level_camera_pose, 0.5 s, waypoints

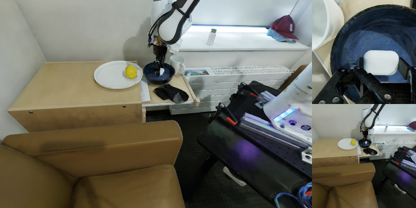R 51 455 696, 7 100 2, -34 4 -94, 59. Camera 509, 5 73 69, 100 -6 0
R513614424507600502466504406059

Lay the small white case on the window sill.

R530585434506600500461502408020
